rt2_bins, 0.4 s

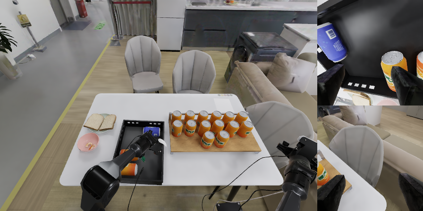R 247 -543 291, 61 -67 -44, -73 -69 4, 83. L 358 157 125, 40 16 -90, -87 37 -32, 75. Camera -82 75 895, 70 0 -71, 1 -100 1

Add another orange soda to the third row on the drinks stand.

0 128 128 128 128 128 128 2 125 147 125 122 138 157 30
